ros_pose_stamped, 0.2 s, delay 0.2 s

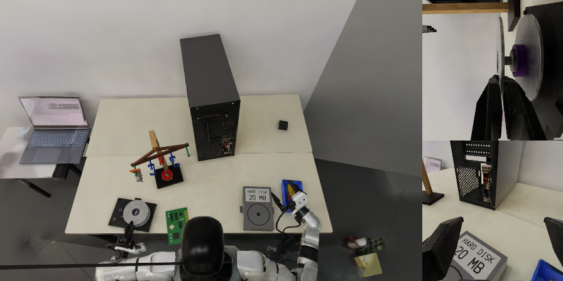R 280 -297 186, 85 52 -8, 52 -85 4, 81. L 179 329 60, 98 -17 0, 0 2 -100, 3. Camera -83 -37 1147, 53 2 -85, -1 -100 -3
right_pose: {position: {x: 0.2800, y: -0.2965, z: 0.1856}, orientation: {x: -0.703, y: -0.213, z: -0.657, w: 0.171}}
right_gripper: {position: 0.0809}
left_pose: {position: {x: 0.1792, y: 0.3285, z: 0.0597}, orientation: {x: -0.451, y: 0.546, z: -0.537, w: 0.459}}
left_gripper: {position: 0.0029}

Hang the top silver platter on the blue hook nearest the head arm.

right_pose: {position: {x: 0.2800, y: -0.2963, z: 0.1854}, orientation: {x: -0.703, y: -0.213, z: -0.657, w: 0.171}}
right_gripper: {position: 0.0815}
left_pose: {position: {x: 0.1794, y: 0.3272, z: 0.0662}, orientation: {x: -0.453, y: 0.538, z: -0.542, w: 0.460}}
left_gripper: {position: 0.0000}
